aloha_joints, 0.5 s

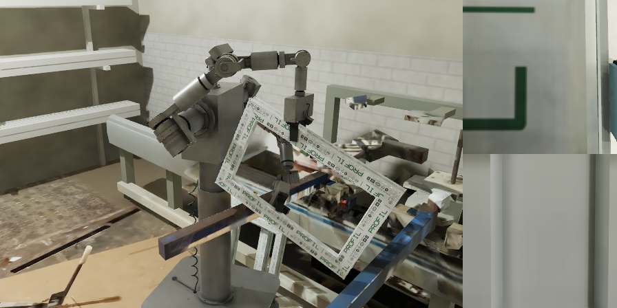R joints 40 102 98 34 -1 95 26, 430 -174 1375, 1 -5 -100, -21 -98 5, 52. L joints 28 104 43 -44 103 37 56, 362 -178 1033, 22 -97 -12, 37 -4 93, 63. Torso joints 141. Base. Camera 756 -1622 1840, -35 87 -34, 93 38 0
[0.484, 1.817, 0.751, -0.766, 1.797, 0.653, 0.980, 0.77, 0.697, 1.780, 1.710, 0.597, -0.025, 1.656, 0.457, 0.64, 0.141, 0.000, 0.000, 0.000]

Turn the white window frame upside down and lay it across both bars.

[0.482, 1.817, 0.747, -0.765, 1.795, 0.657, 0.979, 1.00, 0.696, 1.781, 1.709, 0.599, -0.027, 1.662, 0.439, 0.14, 0.141, 0.000, 0.000, -0.001]
